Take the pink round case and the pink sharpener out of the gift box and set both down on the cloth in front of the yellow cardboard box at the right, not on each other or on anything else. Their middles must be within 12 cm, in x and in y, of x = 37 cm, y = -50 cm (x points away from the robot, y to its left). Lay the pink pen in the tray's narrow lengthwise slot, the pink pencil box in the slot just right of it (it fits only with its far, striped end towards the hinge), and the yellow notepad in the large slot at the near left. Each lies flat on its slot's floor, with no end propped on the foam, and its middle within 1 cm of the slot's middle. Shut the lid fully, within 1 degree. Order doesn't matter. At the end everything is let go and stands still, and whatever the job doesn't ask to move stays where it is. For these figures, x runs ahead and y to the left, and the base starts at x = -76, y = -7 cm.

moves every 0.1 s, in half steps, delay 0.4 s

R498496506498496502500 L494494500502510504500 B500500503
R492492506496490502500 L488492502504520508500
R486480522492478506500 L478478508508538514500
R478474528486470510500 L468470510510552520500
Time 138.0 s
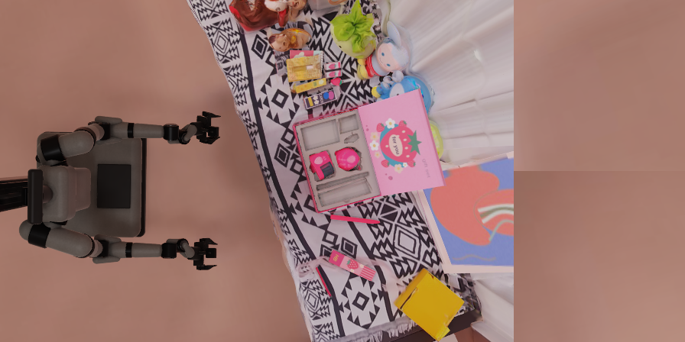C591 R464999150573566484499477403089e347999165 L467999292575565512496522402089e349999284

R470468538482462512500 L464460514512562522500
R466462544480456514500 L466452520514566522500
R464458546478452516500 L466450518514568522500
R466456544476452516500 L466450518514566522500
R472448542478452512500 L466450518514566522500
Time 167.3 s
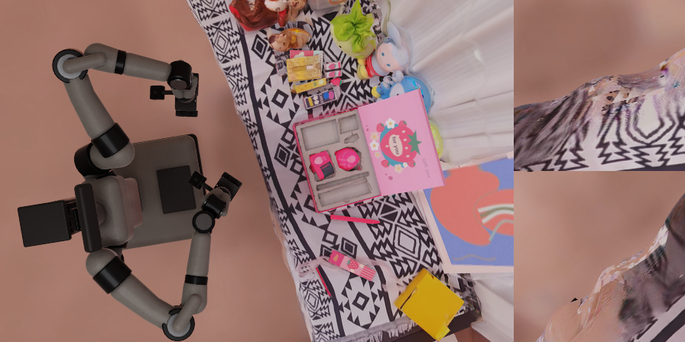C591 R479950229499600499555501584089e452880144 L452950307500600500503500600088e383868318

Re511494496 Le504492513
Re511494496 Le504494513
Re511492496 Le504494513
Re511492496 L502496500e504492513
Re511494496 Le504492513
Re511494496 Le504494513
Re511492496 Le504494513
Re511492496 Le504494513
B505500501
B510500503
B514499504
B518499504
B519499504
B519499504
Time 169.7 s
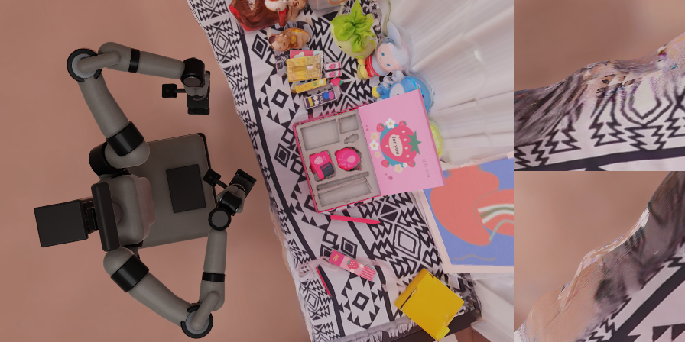C591 R491950231500600499553501585089e466880146 L462950308500600500501500600088e393868318

B519499504
B519499505
B519499504
B519499504
B520499504
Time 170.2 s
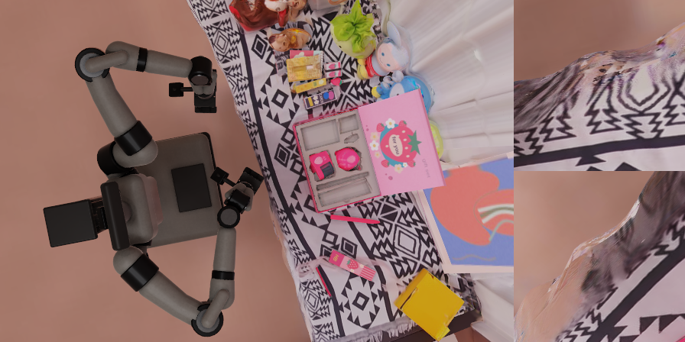C591 R497950233500600499552501585089e473880148 L467950310500600500499500600088e398868319

B520499505
B520499504
B520499504
B519499504
B519499504
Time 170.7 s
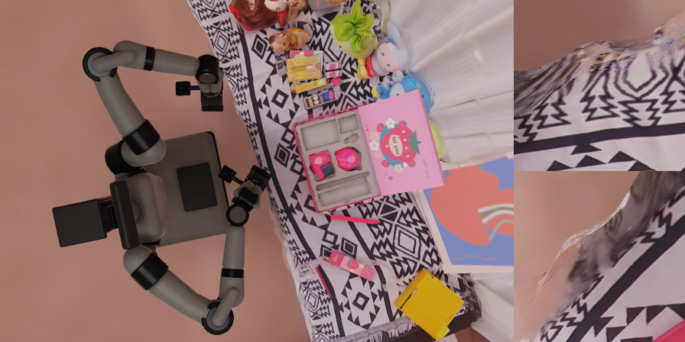C591 R502950234500600499551501586089e479880149 L471950311500600500498500600088e402868319

B519499504
B519499504
B519499504
B519498505
B519498504
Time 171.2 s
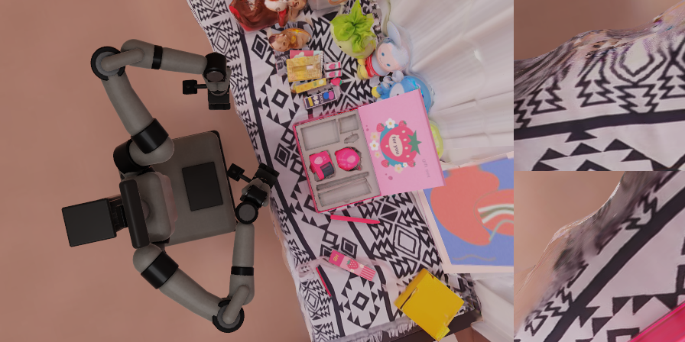C591 R508950236500600499550501587089e486880150 L477950312500600500497500600088e408868320

B519498504
B520499504
B520499504
B520499504
B520499505
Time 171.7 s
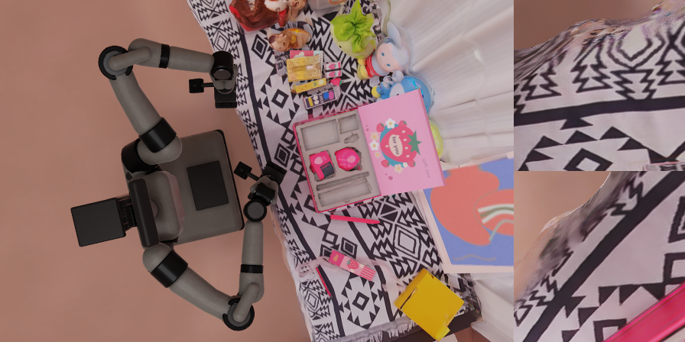C591 R515950238500600499549501587089e494880152 L482950313500600500496500600088e413868320

B519499505
B519499504
B519499504
B519499504
B519499504
